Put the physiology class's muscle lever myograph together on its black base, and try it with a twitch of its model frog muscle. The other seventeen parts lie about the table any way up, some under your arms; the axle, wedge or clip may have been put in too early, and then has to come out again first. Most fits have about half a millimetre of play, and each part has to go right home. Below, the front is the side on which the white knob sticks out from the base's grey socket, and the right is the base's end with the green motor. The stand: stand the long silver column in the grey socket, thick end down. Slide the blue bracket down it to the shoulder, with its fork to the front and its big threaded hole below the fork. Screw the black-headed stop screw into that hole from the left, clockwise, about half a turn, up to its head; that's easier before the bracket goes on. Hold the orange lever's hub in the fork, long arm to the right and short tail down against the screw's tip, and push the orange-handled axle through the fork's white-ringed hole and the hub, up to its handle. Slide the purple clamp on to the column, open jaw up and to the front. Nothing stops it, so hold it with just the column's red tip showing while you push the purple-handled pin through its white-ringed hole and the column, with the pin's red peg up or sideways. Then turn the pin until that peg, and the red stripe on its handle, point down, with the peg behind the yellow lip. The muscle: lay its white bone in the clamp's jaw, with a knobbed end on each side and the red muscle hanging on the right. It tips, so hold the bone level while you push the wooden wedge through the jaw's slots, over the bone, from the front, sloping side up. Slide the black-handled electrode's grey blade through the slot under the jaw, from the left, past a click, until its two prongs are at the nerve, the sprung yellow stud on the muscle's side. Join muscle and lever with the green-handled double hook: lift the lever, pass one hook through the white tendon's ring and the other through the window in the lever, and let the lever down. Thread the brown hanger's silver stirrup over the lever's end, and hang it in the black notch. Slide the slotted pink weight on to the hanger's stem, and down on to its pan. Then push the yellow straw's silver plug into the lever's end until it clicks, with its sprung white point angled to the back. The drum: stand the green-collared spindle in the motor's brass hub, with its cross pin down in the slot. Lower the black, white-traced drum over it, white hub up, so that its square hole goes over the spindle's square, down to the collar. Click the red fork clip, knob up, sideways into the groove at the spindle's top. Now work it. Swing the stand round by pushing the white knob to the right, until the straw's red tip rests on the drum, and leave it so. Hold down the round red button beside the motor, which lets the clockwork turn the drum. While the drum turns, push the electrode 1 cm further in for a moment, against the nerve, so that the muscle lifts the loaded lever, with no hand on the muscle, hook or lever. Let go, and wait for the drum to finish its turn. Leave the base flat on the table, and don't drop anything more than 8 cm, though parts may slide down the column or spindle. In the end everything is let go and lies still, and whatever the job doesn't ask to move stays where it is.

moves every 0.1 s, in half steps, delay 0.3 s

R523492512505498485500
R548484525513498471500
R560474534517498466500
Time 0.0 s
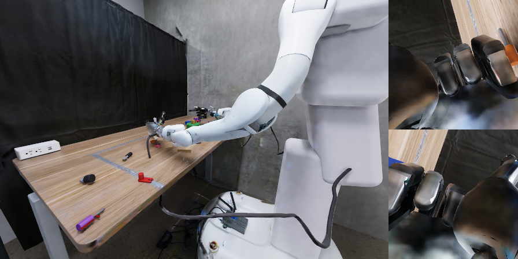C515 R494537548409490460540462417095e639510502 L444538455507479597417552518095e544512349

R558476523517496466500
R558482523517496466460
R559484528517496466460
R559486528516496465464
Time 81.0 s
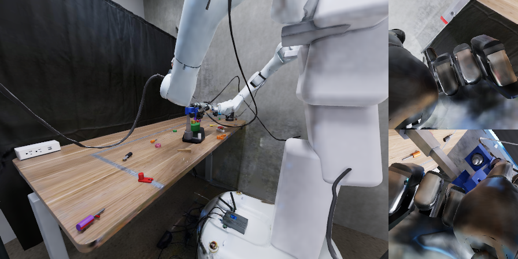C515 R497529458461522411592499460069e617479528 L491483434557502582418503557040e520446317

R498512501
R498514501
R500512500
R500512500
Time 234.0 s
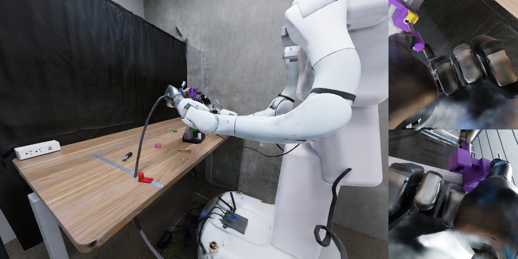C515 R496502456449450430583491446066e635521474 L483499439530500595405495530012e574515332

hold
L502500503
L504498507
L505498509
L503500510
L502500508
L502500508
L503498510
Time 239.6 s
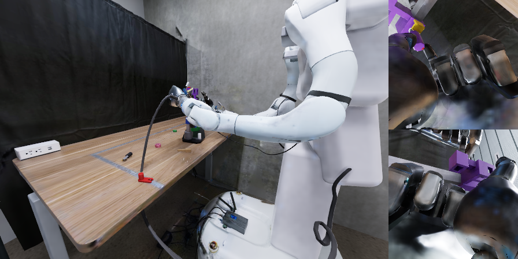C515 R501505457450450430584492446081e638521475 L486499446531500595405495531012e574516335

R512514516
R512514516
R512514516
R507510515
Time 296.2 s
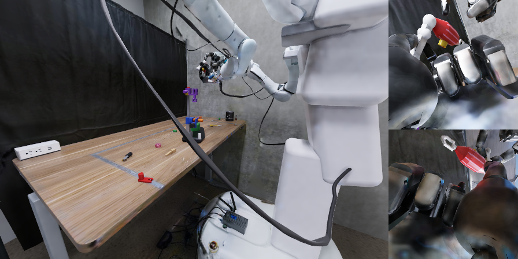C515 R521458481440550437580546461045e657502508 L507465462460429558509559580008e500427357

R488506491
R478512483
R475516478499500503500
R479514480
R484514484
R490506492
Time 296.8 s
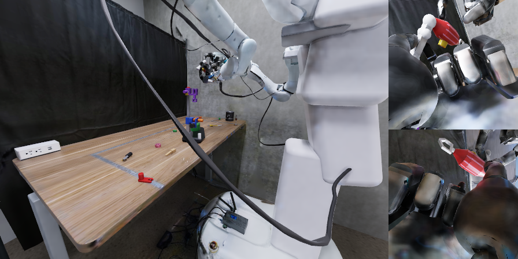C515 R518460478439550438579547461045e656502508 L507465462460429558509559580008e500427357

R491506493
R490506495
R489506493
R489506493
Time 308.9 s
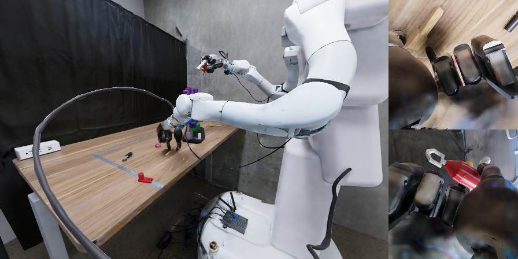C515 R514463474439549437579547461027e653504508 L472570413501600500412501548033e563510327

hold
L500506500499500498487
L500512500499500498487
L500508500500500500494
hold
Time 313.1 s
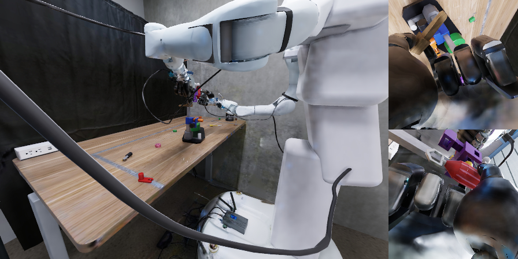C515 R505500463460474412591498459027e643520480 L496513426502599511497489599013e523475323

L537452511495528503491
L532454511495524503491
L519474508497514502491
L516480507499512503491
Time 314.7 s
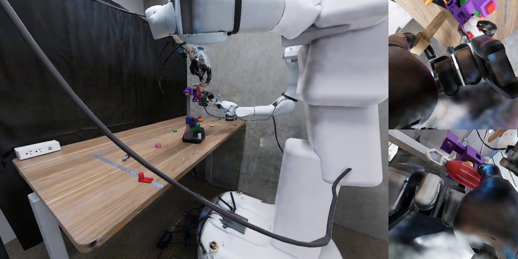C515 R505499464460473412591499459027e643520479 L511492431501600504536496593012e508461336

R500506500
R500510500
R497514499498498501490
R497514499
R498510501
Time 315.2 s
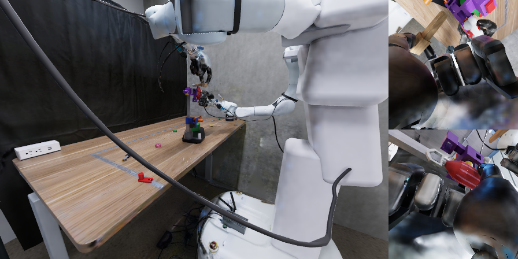C515 R505500464460473412591499459027e642520479 L511492431501600504536496593012e508461337

R498504501
hold
hold
hold
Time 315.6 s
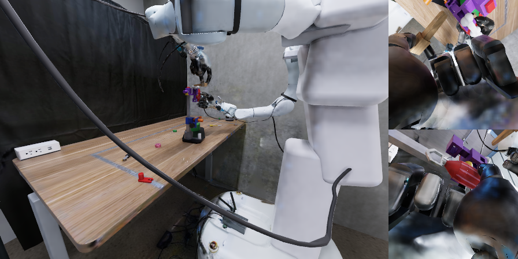C515 R504502463461472412592499460027e641520479 L511492431501600504536496593012e508461337

hold
R500506500
R502510499
R500514500
R500514500
R500510500
hold
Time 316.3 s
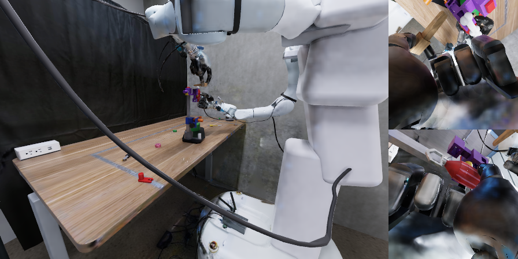C515 R505503464461472412592499460027e641520479 L511492431501600504536496593012e508461336

hold
hold
R499504498
R499508498
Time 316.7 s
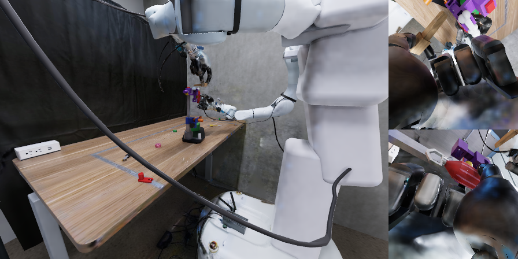C515 R504505464461472412592499460027e640520479 L511492431501600504536496593012e508461336

R500512500
R500512500
R500512500
R500510500
R500510500
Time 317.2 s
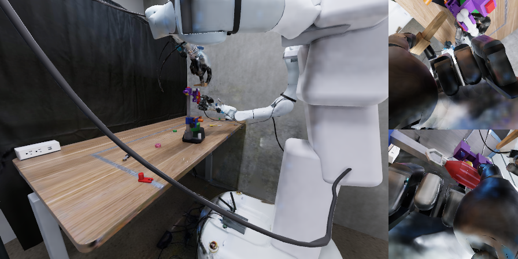C515 R504506464461472412592499460027e640521478 L511492431501600504536496593012e508461336

R500510500
R499512498
R499512498
R500508500
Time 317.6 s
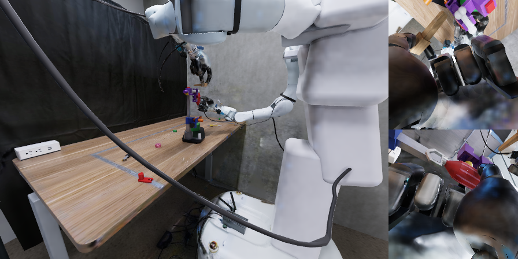C515 R504508464461472412592499460027e639521478 L511492431501600504536496593012e508461336

hold
hold
hold
L513510518501500502491
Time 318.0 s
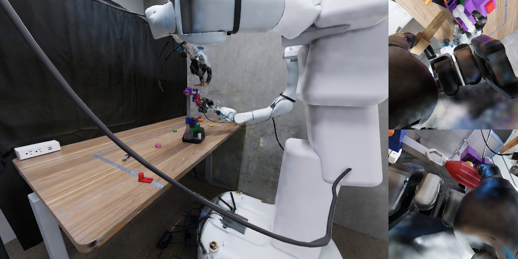C515 R504510464461472412592499460027e639521478 L511492431501600504536496593012e508461337

L525520534
L525514527
L520512525501502502491
L518512529
L522512529
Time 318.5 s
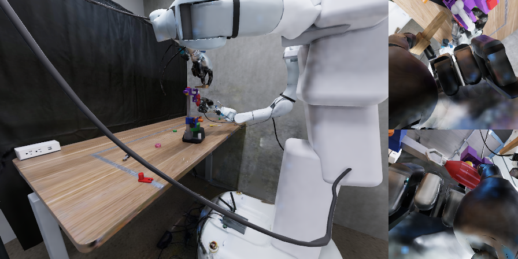C515 R504510463461472412592499460027e639521478 L514494435501600504536496593012e507464339

L512508516
L509506515503500501491
L509506518e498500504
L509506518e497498507
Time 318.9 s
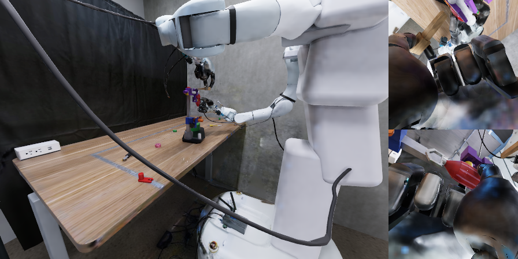C515 R504510463461472412592499460027e639521478 L517496440499600504536496593012e507466341

L505506513
L505506516
L505504516
L505504516
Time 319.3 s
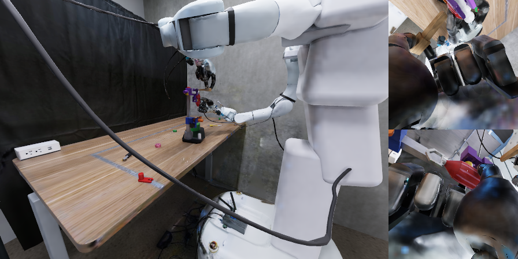C515 R504510464461472412592499460027e639521478 L518498443499600505536496593012e507467342

L502504511
L500502504
hold
hold
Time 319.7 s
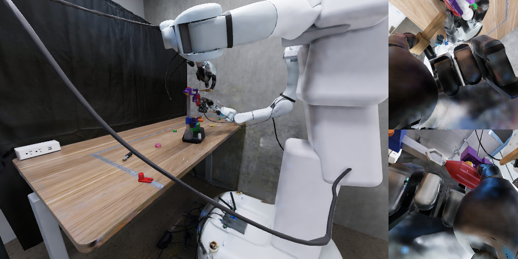C515 R504510464461472412592499460027e639521478 L519498445499600505536495593012e506468344

hold
L495502503
L491502505503498501491
L490502506504498500491
L491500505505498497491
L493500504
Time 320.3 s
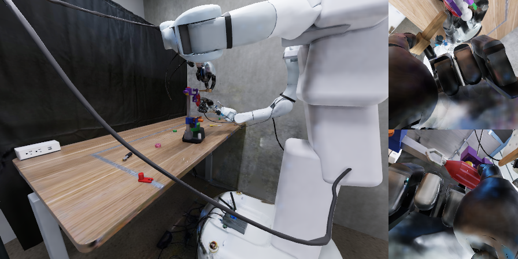C515 R504510464461472412592499460027e639521478 L518499446499600506536495593012e506468344

hold
hold
hold
hold
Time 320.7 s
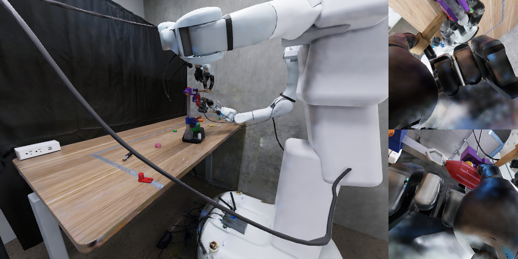C515 R504510464461472412592499460027e639521478 L516499446500600507535493593012e507469345

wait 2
L497500502
L493500504
L491500505
L490500503
L490500503
L489500504
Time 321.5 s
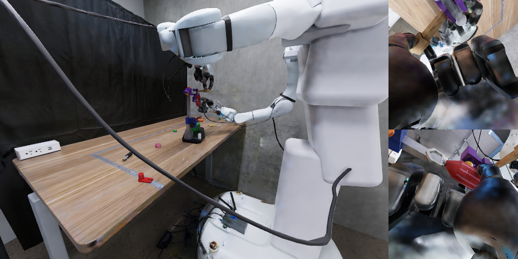C515 R504510464461472412592499460027e639521478 L516499447500600508535492593012e506469345

L490500503
L490500503
L494500501
hold
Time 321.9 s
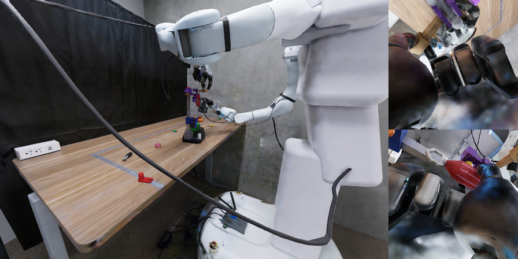C515 R504510464461472412592499460027e639521478 L514499448500600508535492593012e506469347

hold
hold
L497500502
L492500502
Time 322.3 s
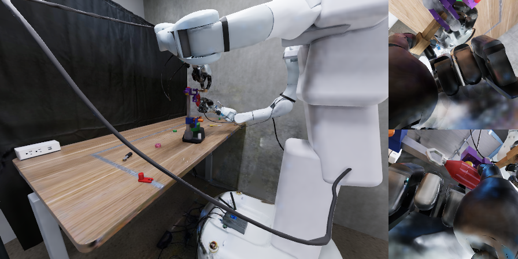C515 R504510464461472412592499460027e639521478 L513499448500600508535493593012e505469348

L489500504
L489500504
L490500503
L490500503
L489500504
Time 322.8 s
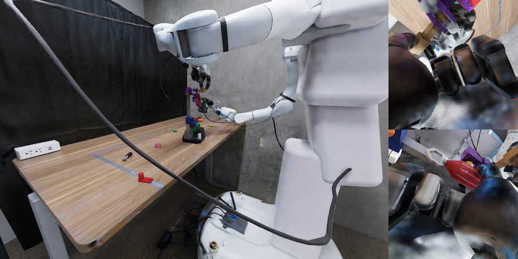C515 R504510464461472412592499460027e639521478 L511499449500600508535493593012e505468349

L489500504
L495500503
hold
hold
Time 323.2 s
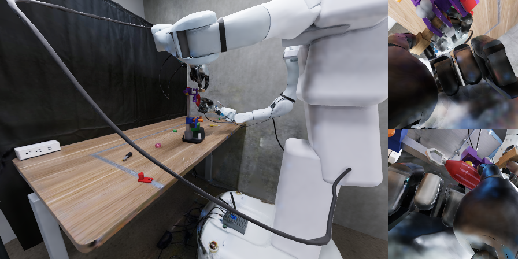C515 R504510464461472412592499460027e639521478 L509499450500600508535493593012e504468350

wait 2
L497500502
L492500502
L490500503
L489500502
R500500496 L491500501
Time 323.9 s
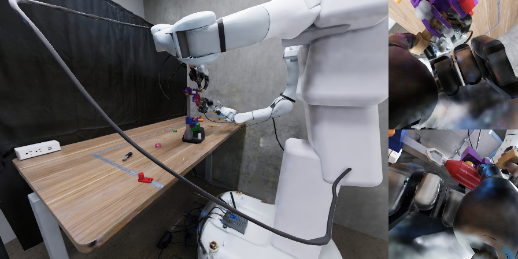C515 R504510464461472412591499459027e639521478 L509498450500600508535493593012e504468351

R500500496 L491500501
R501500495 L491500501
R501500495 L491500501
R501500495 L491500501
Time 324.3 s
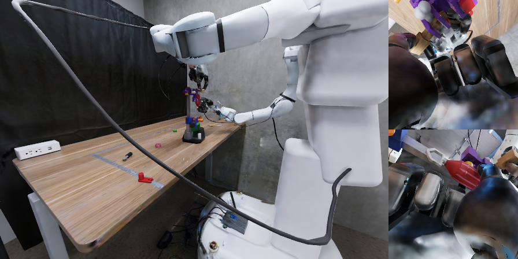C515 R504510464461472412591499459027e638521478 L509498450501600508536492593012e504468352

R501500495 L491500501
R501500495 L490500499
R503500493 L490500499
R503500493 L491500501
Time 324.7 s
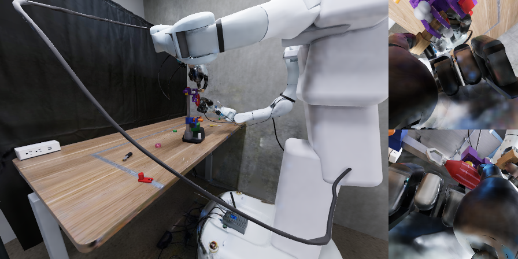C515 R504510464460472412591499459027e638521478 L508498451501600508536492593012e504468352

R503500493 L491500501
R503500493 L491502501
R503500493 L490502499
R503500493 L490500499
R503500493 L491500501
R503500493 L491502501
R503500493 L491502501
R503500493 L490500499
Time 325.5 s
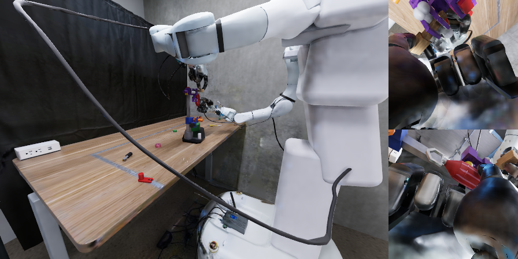C515 R504510464461472412591499459027e638521478 L508498451501600508536492593012e504467353

R503500493 L500500500500500500491
R503500493
R503500493
R503500493
R503500493
R503500493
R503500493
R503500493
R503500493
R503500493
R503500493
R503500493
R501498495
R500496496
R500498496
R500498496
R501498497
R501498497
R500498496
R500498496
R501498497
R501498497
R500498496 L499498498
R500498496 L496498498
R501498497 L495498499
R501498497 L491498501
L489498502
L489498502
R501498497 L491498501
R501498497 L491498501
R501498497 L491498501
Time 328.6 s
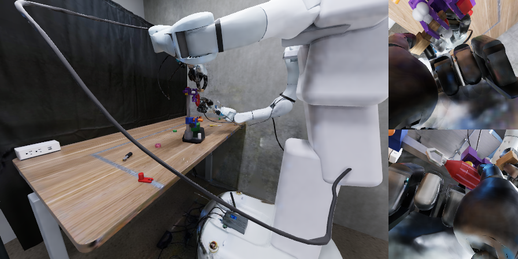C515 R504510464461472412591499459027e638521478 L508498451501600508537492593012e503467353

R501498497 L491498501
R502498496 L491498501
R502498496 L491498501
R502498496 L491498501
R502498496 L491498501
R502498496 L491498501
R502498496 L491498501
R502498496 L500500500500500500491
R502498496
R502498496
R502498496
R502498496
R502498496
R502498496
R502498496
R502498496
R502498496
R502498496
R502498496
R501498497501498502522
R499498498501498502522
R499496498501500502518
R496492509
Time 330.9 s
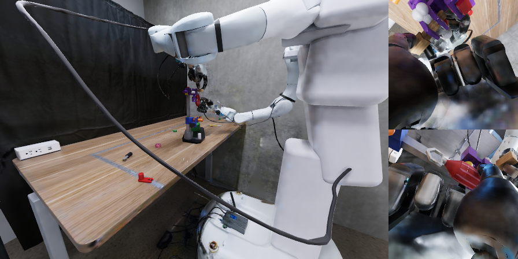C515 R504510464461472412591499459027e638521478 L508498451501600508537492593012e503467354

R504496526
R509500539
R511504545
R505498532
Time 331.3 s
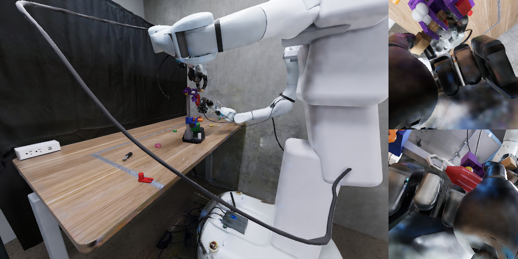C515 R505510463463473411592500461043e638521478 L507498451501600508537492593012e503467354

R502496527
R504496526
R503496528
R502496527
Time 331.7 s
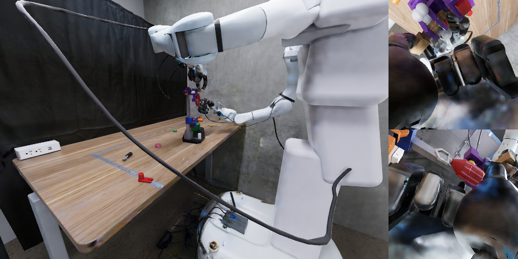C515 R507512468462473411592499461043e639520480 L507498451501600508537492593012e503467354

R502496527
R504496526
R504494526
R501494521
